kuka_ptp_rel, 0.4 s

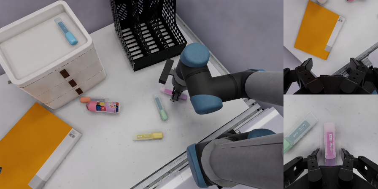R joints -200 -91 152 -151 -90 -56, 314 -273 24, 1 1 -100, 59 -81 0, 48. L joints -203 -116 115 -88 -90 17, 330 307 324, -2 1 -100, -65 -76 0, 85. Camera 152 7 744, 30 -20 -93, -53 -85 1

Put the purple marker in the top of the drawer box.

R: PTP_REL {A1 -0.04, A2 -1.64, A3 -0.40, A4 2.03, A5 0.00, A6 -0.07}
R: GRIP(0.0)
